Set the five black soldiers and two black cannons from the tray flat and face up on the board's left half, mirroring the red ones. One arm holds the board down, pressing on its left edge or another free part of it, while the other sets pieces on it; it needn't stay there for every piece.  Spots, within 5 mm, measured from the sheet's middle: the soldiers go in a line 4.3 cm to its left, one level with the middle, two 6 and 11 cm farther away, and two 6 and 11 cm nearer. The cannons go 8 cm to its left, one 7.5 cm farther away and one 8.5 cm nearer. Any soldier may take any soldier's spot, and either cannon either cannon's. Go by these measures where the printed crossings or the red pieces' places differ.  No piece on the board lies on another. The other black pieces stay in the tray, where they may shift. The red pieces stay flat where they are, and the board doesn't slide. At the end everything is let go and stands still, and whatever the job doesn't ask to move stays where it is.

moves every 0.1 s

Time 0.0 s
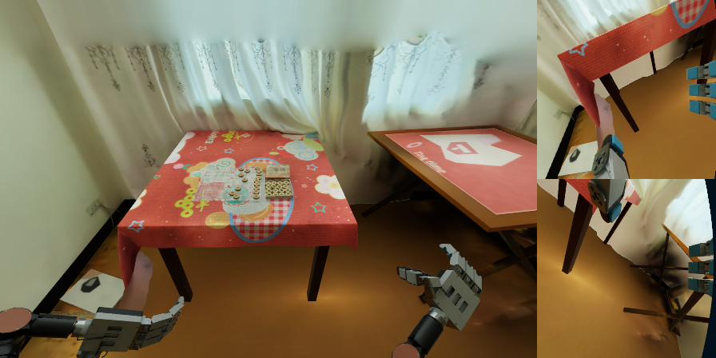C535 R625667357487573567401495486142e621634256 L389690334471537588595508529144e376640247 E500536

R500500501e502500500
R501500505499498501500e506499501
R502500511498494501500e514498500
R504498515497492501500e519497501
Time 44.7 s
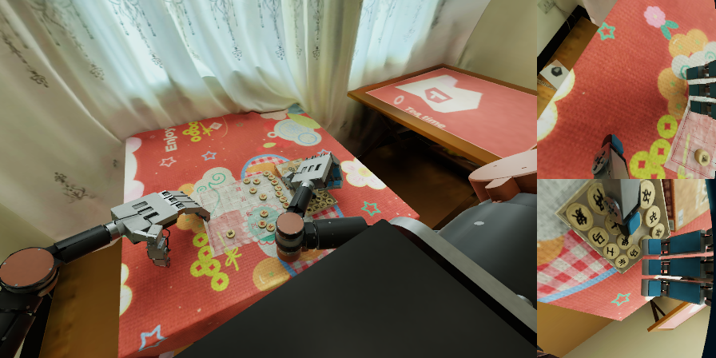C546 R542650379545588486425529440015e573631323 L429648325481597484509517598145e382615228 E468546

R503500505
R501499502
hold
R500497500
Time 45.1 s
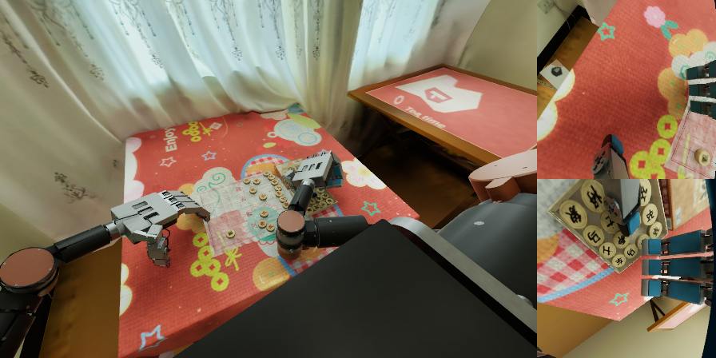C546 R542650380545588486425529440015e574631323 L429648325481597484509517598145e382615228 E468546

R500494500
R497497500501501504509
R495500500503501507509
R495501500503501507500
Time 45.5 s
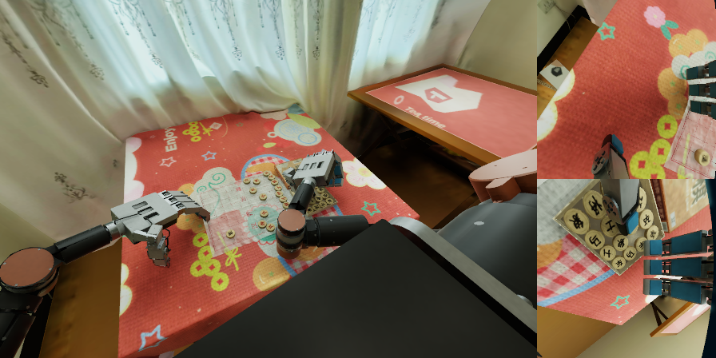C546 R541649380539592488423525442021e573631323 L429648325481597484509517598145e382615228 E468546

R497501499501501504500
R498501499501501504500
R496501500502501506500
R496501500502501505500
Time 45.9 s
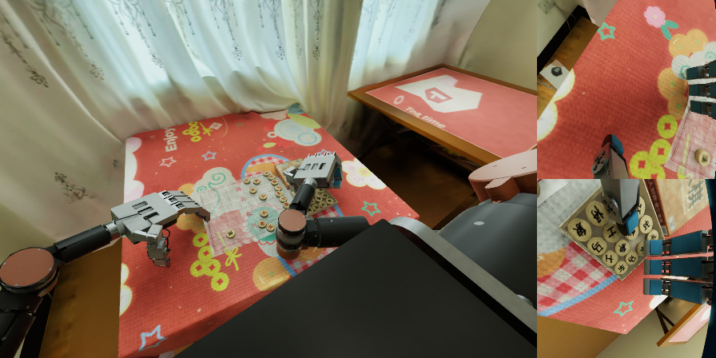C546 R539649380531595490420520444022e573631322 L429648325481597484509517598145e382615228 E468546

R497500500502501504500
R498500499501501504500
R498501499501500504500
R498501500501500503500
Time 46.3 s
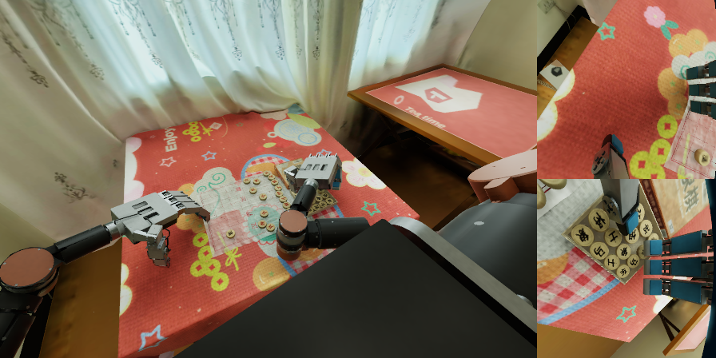C546 R538649379525596492418516445022e574631322 L429648325481597484509517598145e382615228 E468546

R498501500501501503500
R498501500502501503500
R498501500501501503500
R498500499501500503500
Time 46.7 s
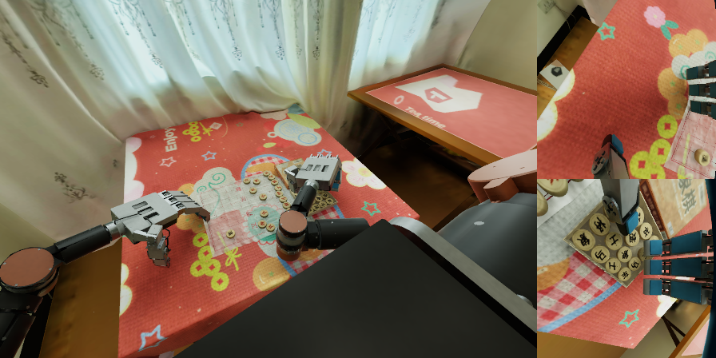C546 R537649380520598494417514446022e574632321 L429648325481597484509517598145e382615228 E468546

R498500499501500503500
R498501500
R499499500
R500497500
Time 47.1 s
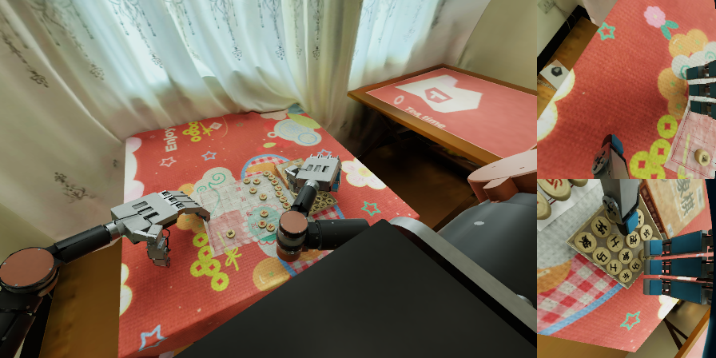C546 R537649379518598494417512446022e573632321 L429648325481597484509517598145e382615228 E468546

R500498500
hold
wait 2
R501503499502505502500
R502505498504510503500
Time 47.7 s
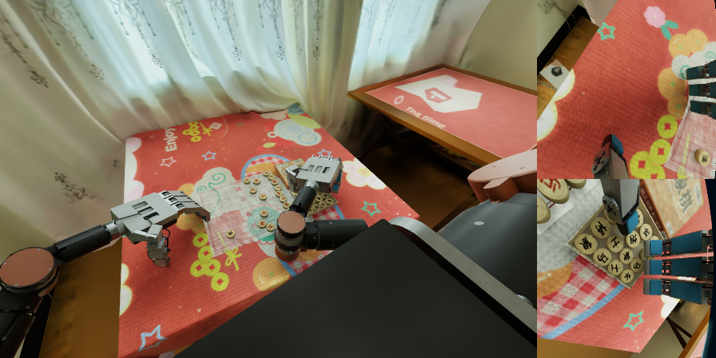C546 R537650379516599495413512451022e572631320 L429648325481597484509517598145e382615228 E468546

R503506498504510502500
R503506498504509502500
R501505498502505501500
R500505499
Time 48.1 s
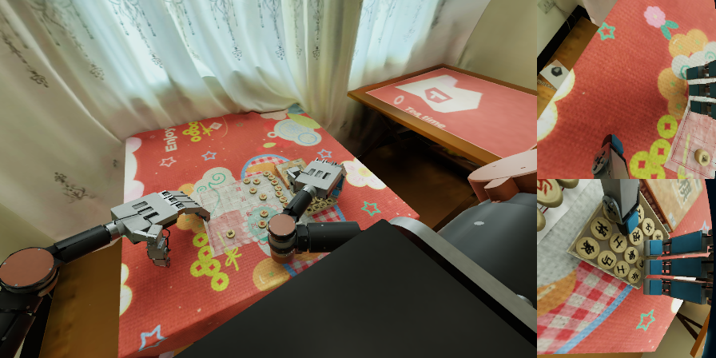C546 R538652378513599498409511461022e568631318 L429648325481597484509517598145e382615228 E468546

R501504501
R502503501
R501502500
hold
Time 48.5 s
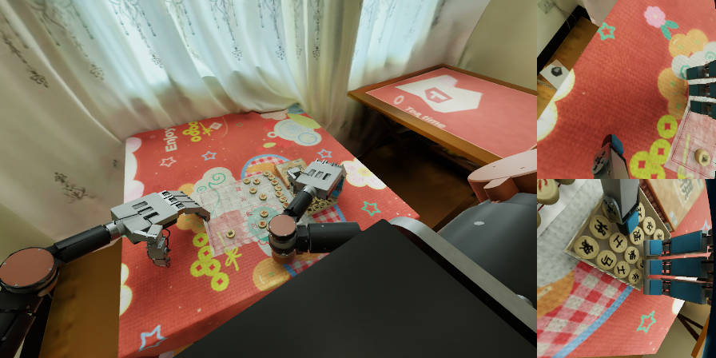C546 R538653379513599499409511461022e569631318 L429648325481597484509517598145e382615228 E468546

R500501500499500500491
R500501500499500500491
hold
hold
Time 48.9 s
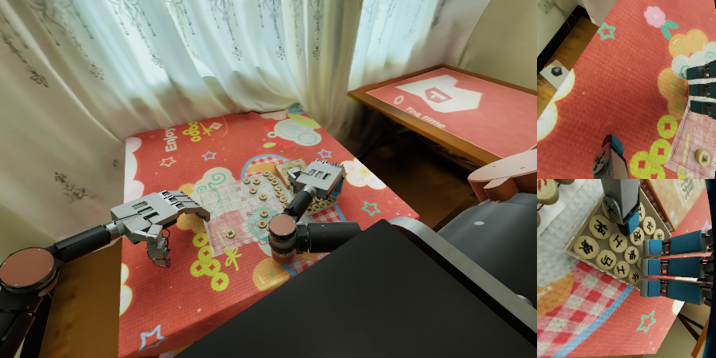C546 R538653379513599498409511461015e569631318 L429648325481597484509517598145e382615228 E468546

hold
hold
R500498500
R500496500
R500492500
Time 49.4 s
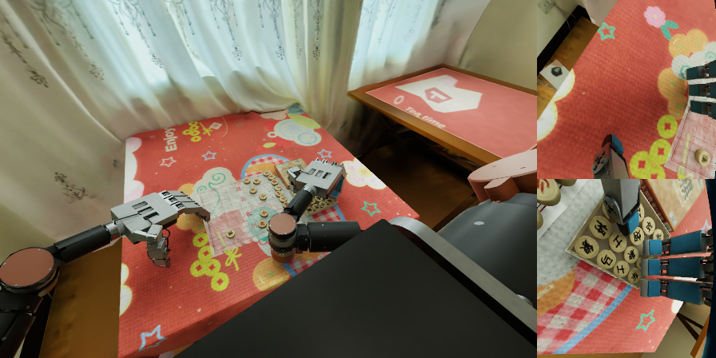C546 R538651379513599498409511461015e569631318 L429648325481597484509517598145e382615228 E468546

R500489500
R501494496
R503499492
R503500491
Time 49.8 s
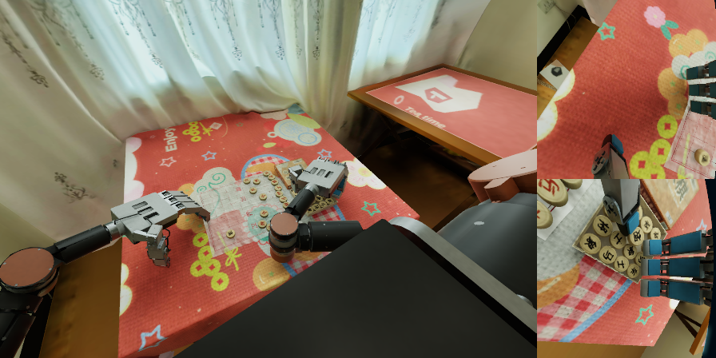C546 R539649376513599498409511461015e569631318 L429648325481597484509517598145e382615228 E468546

R503500492
R503501492e502505489
R503501492e501505488
R502501494
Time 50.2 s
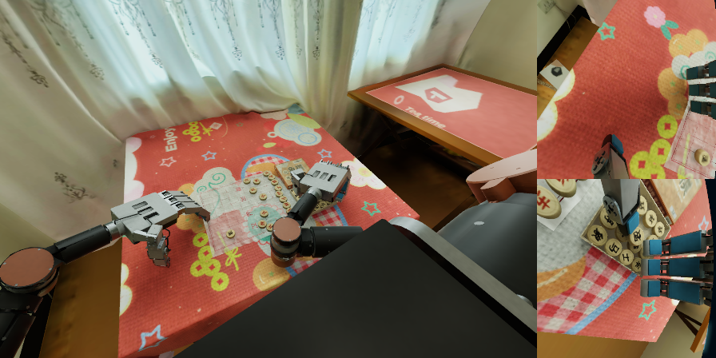C546 R540649373513599498409511461015e570633315 L429648325481597484509517598145e382615228 E468546

R500502498
R500504500
R500503500
hold
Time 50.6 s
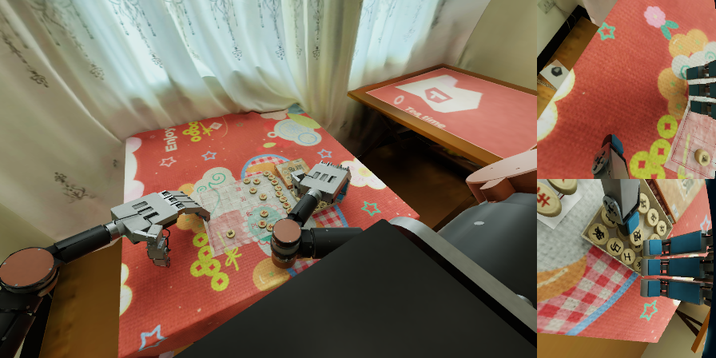C546 R540650373513599498409511461015e570633314 L429648325481597484509517598145e382615228 E468546

R500500500500500500512
R500500500500500500512
R500500500500500500505
hold
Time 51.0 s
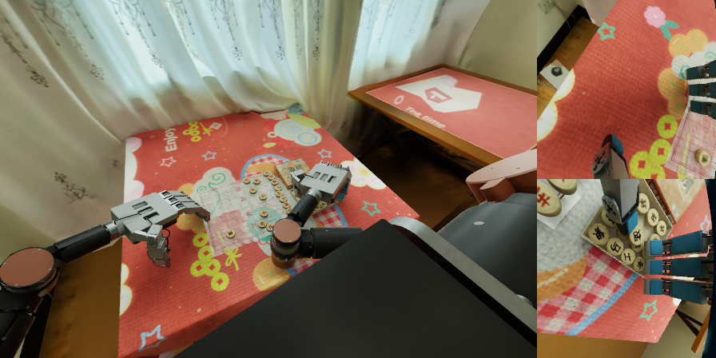C546 R540650373513599498409511461023e570633314 L429648325481597484509517598145e382615228 E468546

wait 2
R500501499
R500502498501500499500
R500501499
R500501499
R500501499500500500488
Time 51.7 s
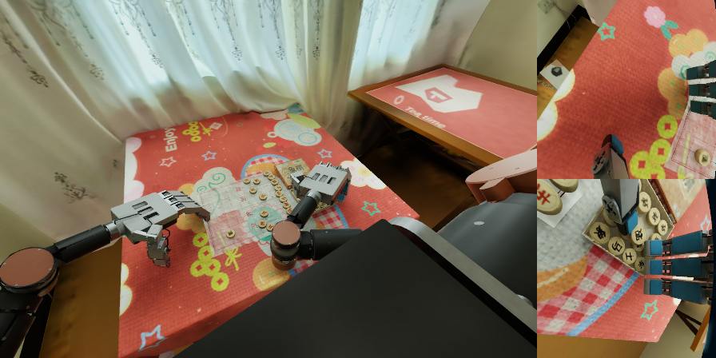C546 R540650372514599499409512461021e570633314 L429648325481597484509517598145e382615228 E468546

R500500500500500500488
hold
hold
hold
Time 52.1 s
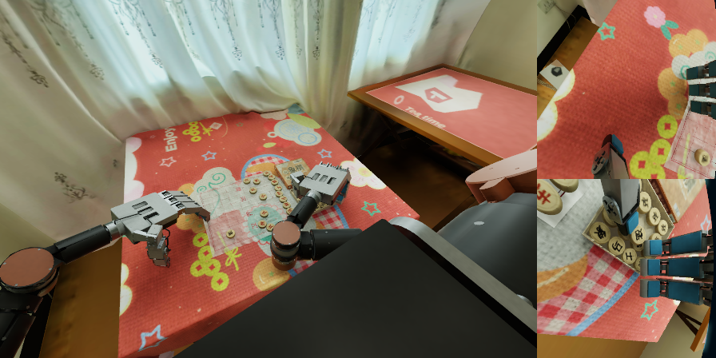C546 R540650372514599498409512461015e570633314 L429648325481597484509517598145e382615228 E468546

R500498500
R500496500
R499492500e497500497
R499489500e496499498
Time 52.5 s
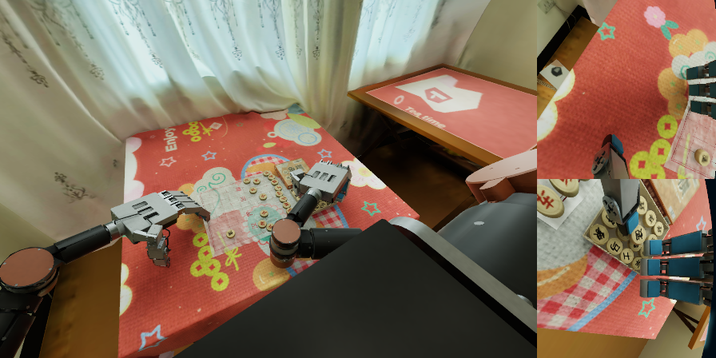C546 R540648372514599499409513461015e569633314 L429648325481597484509517598145e382615228 E468546

R500489500
R500487500
R500493500
hold
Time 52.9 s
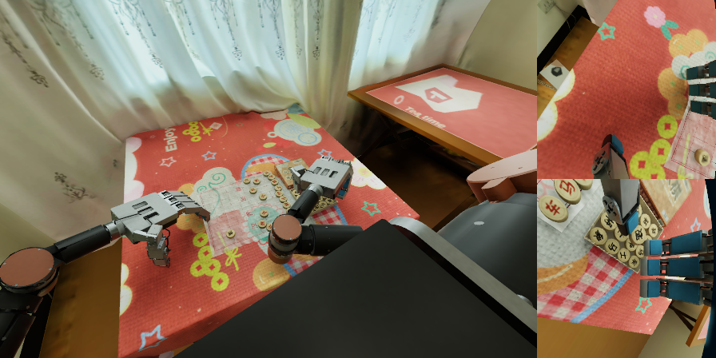C546 R540644372514599498409512461015e568632315 L429648325481597484509517598145e382615228 E468546

hold
hold
R495499503500498500500e498499501
R481498508501493499500e495497503
R463497514503487499500e491495505
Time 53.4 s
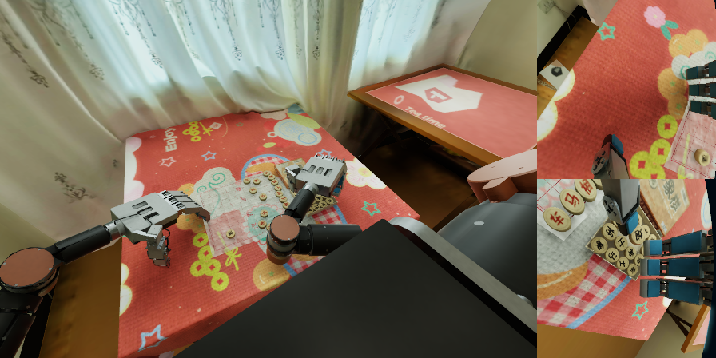C546 R534643375515599501412513454015e567631316 L429648325481597484509517598145e382615228 E468546

R447496518503481499500e488492507
R434496517503477499500e485490509
R425496514503475499500e483488509
R420498509502474499500e481486509
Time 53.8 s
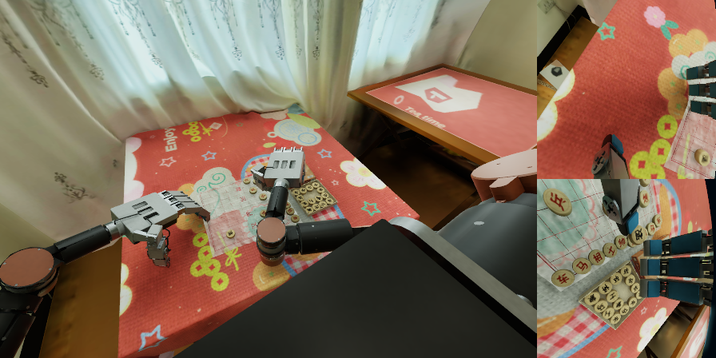C546 R502642382513599511435517426015e561626319 L429648325481597484509518598145e382615228 E468546

R419501503501474499500e481485510
R423504497500475499500e482484509
R430505493498477499500e484485508
R440506491498479498500e485485507
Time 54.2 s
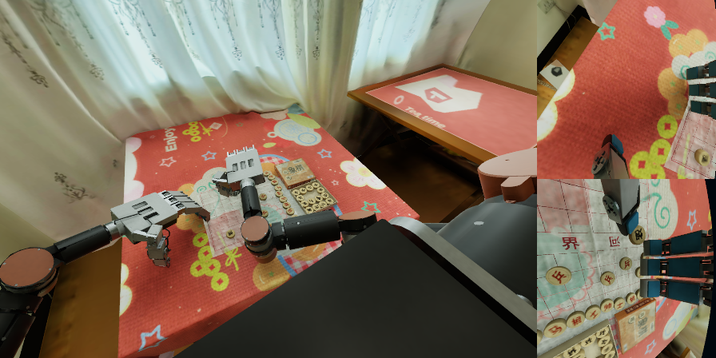C546 R469645380510599513469516406015e553620323 L429648325481597484509518598145e382615228 E468546

R450506490498482499500e488487506
R462505491498487499500e489489504
R474504493498491499500e492491502
R485502496499494500500e496496502
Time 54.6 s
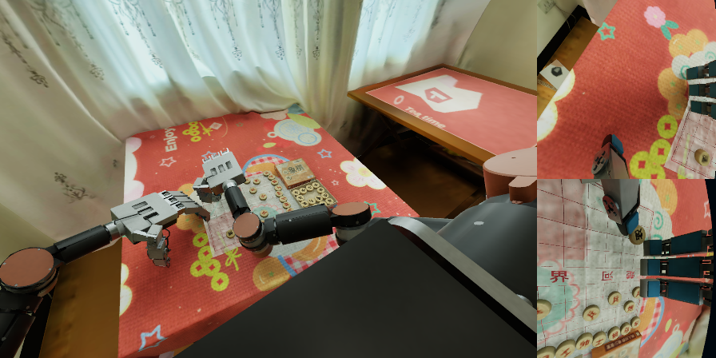C546 R454647376509599511487512402015e549615325 L429648325481597484509517598145e382615228 E468546

R495500499e499499501
hold
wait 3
R500505501
R501510501
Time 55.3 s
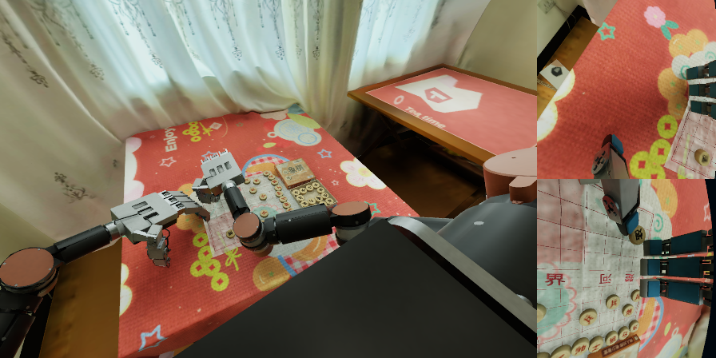C546 R453648376508599512488513402015e549615325 L429648325481597484509517598145e382615228 E468546

R501507500
R501507500
R500509500e498496504
R500508500e498495505
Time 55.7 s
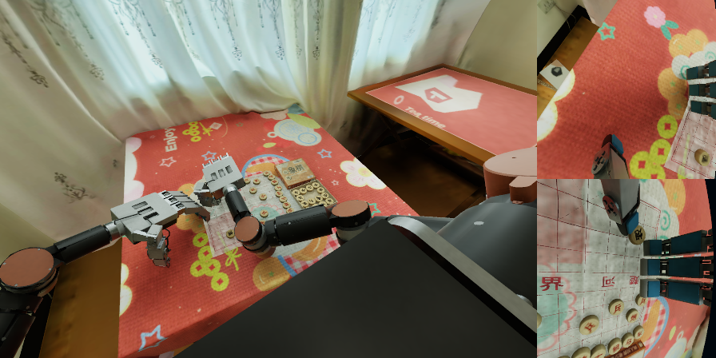C546 R453652376508599511488512401015e549615325 L429648325481597484509517598145e382615228 E468546

R501504501
R501504500
R500503500
hold
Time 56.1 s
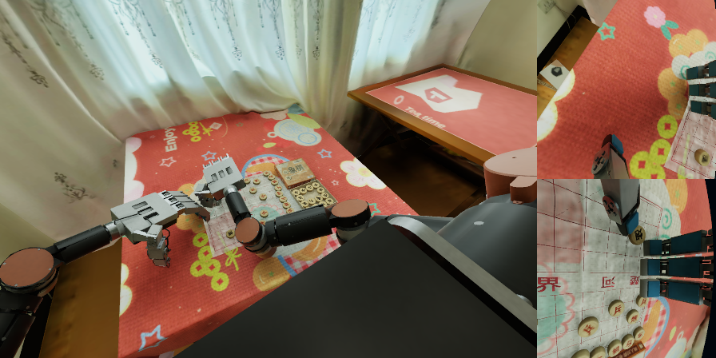C546 R453653376508599512488513402015e549615325 L429648325481597484509517598145e382615228 E468546

R500501500500500499515e498496504
R500501500500500500515e498496504
R500500500500500500506
hold
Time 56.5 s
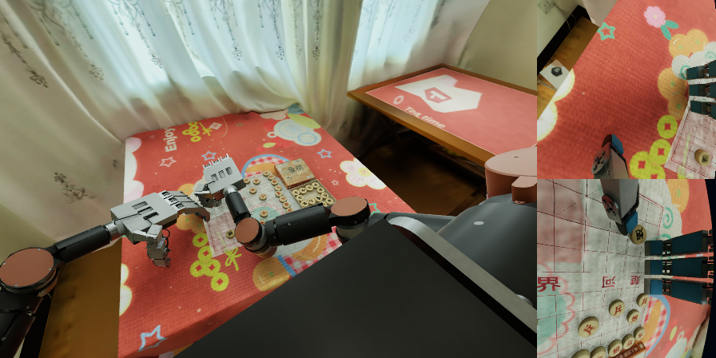C546 R453653376509599512488513402025e548614326 L428648325481597484509518598145e382615228 E468546

hold
hold
R500498500
R500495500
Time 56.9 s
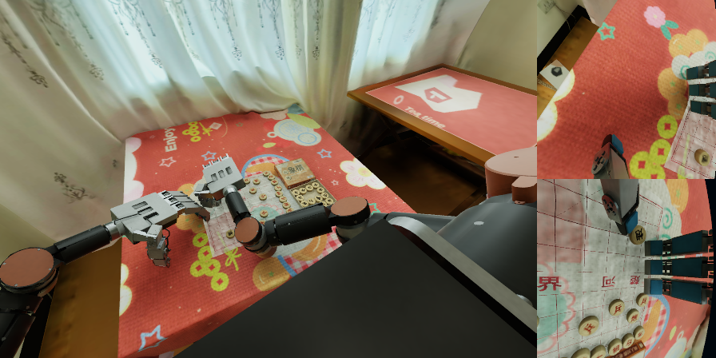C546 R453653376509599512488513402025e548614327 L428648325481597484509518598145e382615228 E468546

R500491500
R500488500
R500488500500500500507
R500488501500500500507
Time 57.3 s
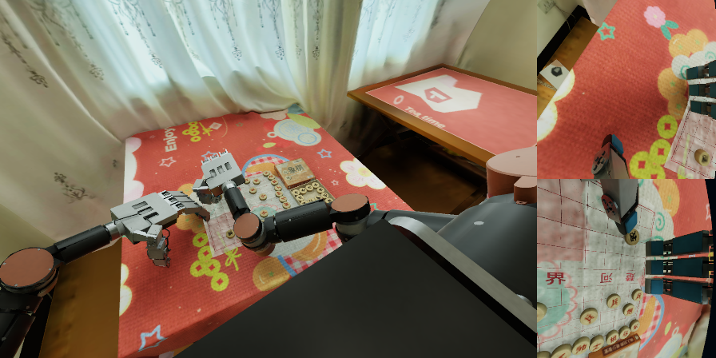C546 R453648376509599512488513402029e549613328 L428648325481597484509518598145e382615228 E468546

R500493501e499493507
Re498495505
hold
hold
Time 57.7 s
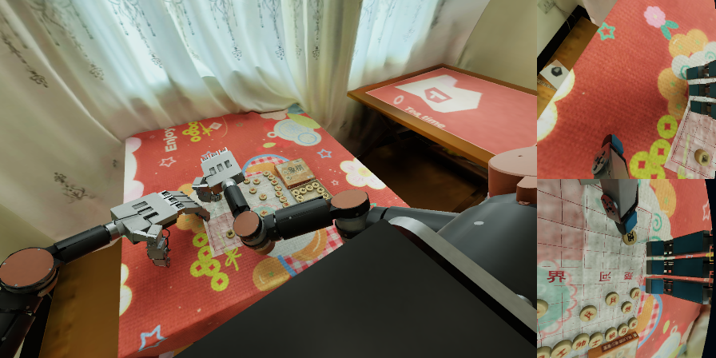C546 R453647377509599512488513402031e548611330 L428648325481597484509518598145e382615228 E468546

hold
R504499501500502500500e500501499
R514497506501507500500e501503497
R527495511502512500500e503506496
R541494514502517500500e506510495
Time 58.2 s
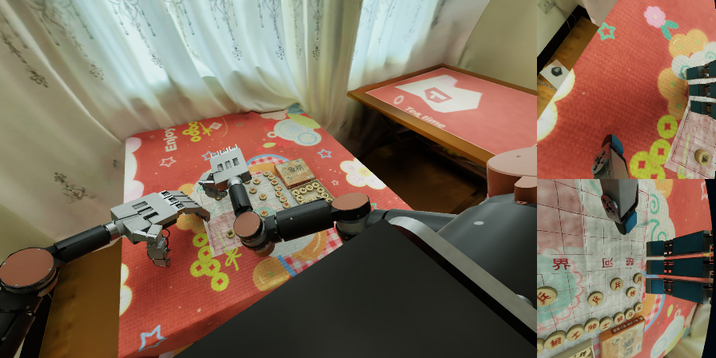C546 R463644381511599513473515405031e550613328 L429648325481597484509518598145e382615228 E468546

R554495513502521500500e508512493
R564497510501524499500e509513492
R572500505500527497500e509513491
R576502497499528497500e509513490
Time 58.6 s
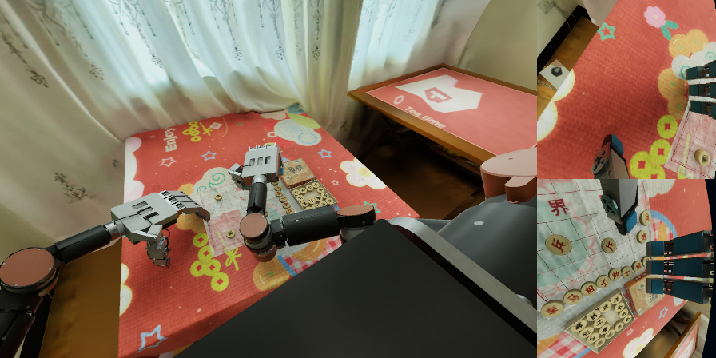C546 R494643384519598509439519423031e553619325 L429648325481597484509517598145e382615228 E468546

R574505490497527497500e510513491
R568507485496525497500e509511491
R557506482496521497500e508510492
R542506483496516498500e506507494
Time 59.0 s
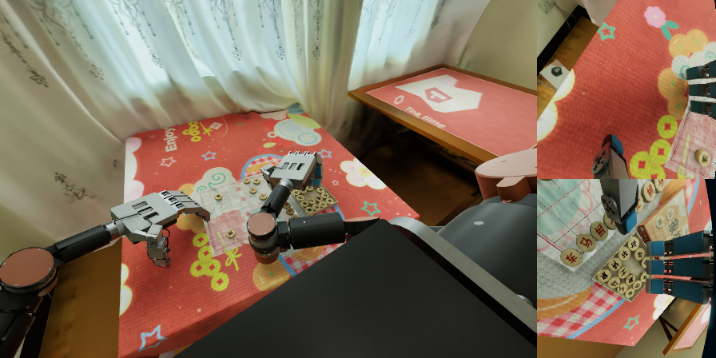C546 R522645377524597496416519449031e557623321 L429648325481597484509517598145e382615228 E468546

R524504489498509499500e503504496
R508501496499503500500e501502498
hold
hold
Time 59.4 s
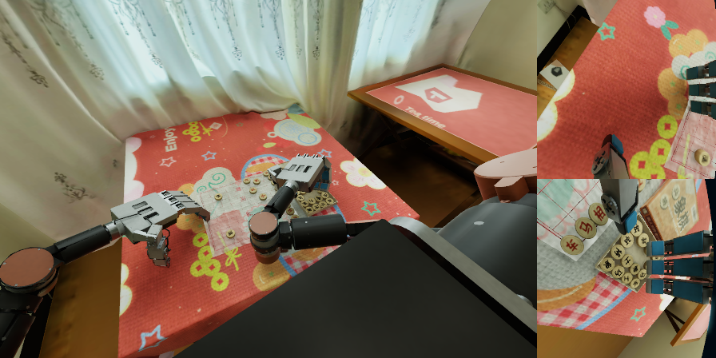C546 R526646376524597493414518453031e559625321 L429648325481597484509517598145e382615228 E468546

hold
hold
R503503501500493500483
R506505502499485501484
R508506502499484501500
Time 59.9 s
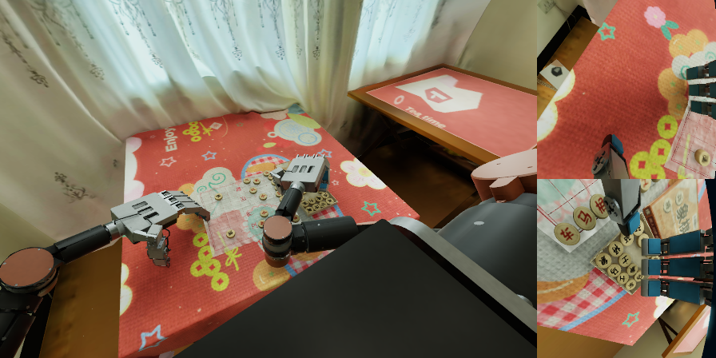C546 R527646376524597495420517443014e565628322 L429648325481597484509517598145e382615228 E468546

R508505503499484501500
R509505503499484501500
R509506502499485501500
R509506502499485501500
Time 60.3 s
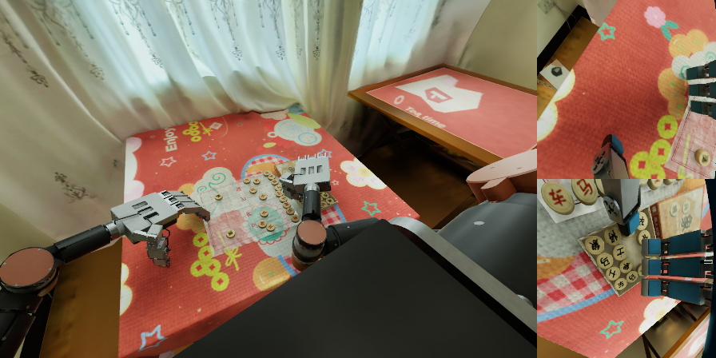C546 R530649377523597501439515422015e584632324 L429648325481597484509517598145e382615228 E468546

R509505503499484501500
R506506502499491500500
R503508501
R500505500
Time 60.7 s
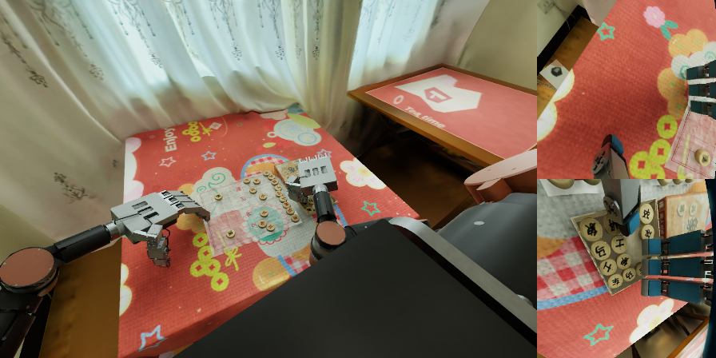C546 R532651378522598502448514416015e594633325 L429648325481597484509517598145e382615228 E468546

hold
R504501501
R508501503
R510500504
